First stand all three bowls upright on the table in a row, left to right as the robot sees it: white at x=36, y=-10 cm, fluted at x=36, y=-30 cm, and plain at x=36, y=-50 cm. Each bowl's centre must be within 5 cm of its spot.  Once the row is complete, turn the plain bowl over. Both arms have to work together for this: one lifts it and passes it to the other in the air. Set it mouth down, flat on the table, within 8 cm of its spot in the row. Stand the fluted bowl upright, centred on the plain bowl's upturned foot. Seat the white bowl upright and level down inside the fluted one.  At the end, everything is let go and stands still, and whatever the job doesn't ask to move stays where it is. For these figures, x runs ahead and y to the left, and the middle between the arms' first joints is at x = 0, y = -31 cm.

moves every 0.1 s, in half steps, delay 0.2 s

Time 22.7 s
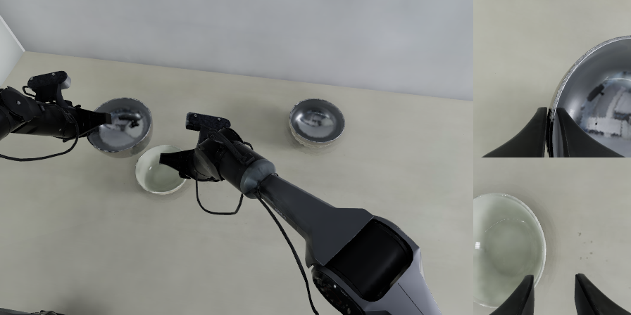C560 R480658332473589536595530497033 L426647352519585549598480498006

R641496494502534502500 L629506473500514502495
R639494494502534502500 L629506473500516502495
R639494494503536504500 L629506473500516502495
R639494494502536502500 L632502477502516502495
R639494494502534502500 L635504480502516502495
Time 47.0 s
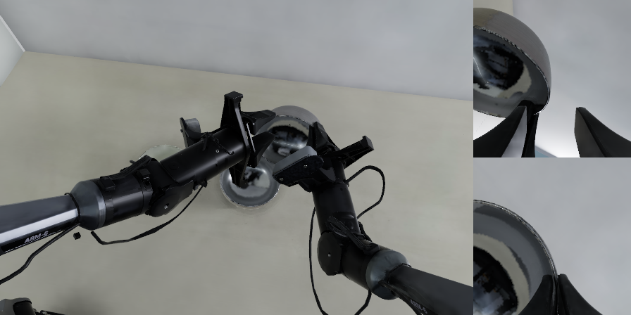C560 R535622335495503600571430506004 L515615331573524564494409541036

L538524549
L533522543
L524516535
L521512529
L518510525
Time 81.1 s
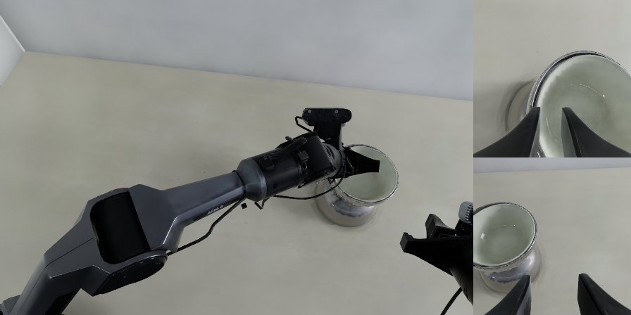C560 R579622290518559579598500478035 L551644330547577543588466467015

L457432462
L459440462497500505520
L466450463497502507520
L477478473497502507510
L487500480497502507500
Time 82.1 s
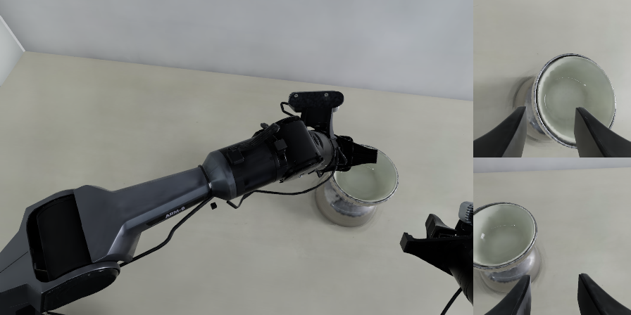C560 R579622290518559579598500478035 L543627324548576544587464467035

L499506494
hold
hold
hold
hold
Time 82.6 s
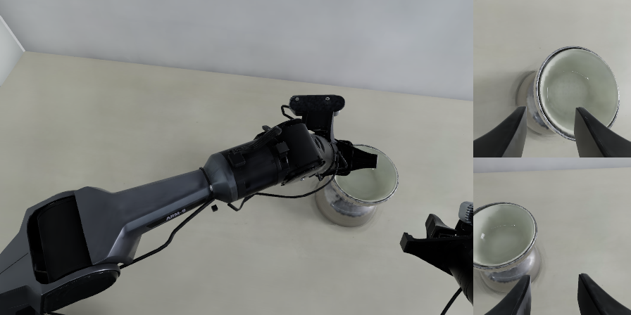C560 R579622290518559579598500478035 L543628323546577543588466467035

hold
hold
hold
hold
hold
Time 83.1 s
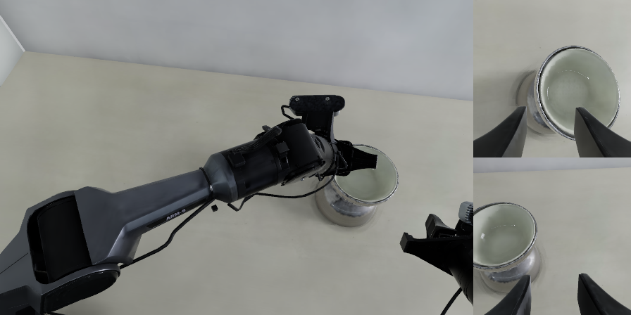C560 R579622290518559579598500478035 L543628323546578543588466467035

hold
hold
hold
hold
hold
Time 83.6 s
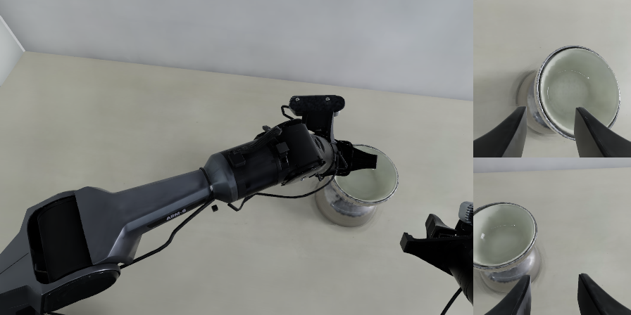C560 R579622290518559579598500478035 L543629323546578543588466467035

done
